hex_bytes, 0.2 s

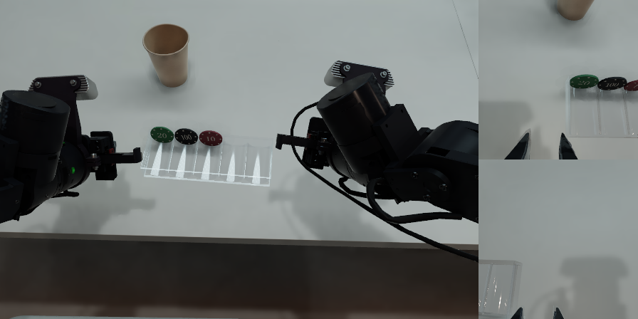R 117 494 319, -15 74 65, 97 22 -2, 22. L -189 507 317, 17 70 69, 98 -16 -8, 21. Camera 608, 0 86 50, 100 0 0

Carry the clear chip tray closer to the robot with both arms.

74870B8837827827B7C277B088487882B73A827C31
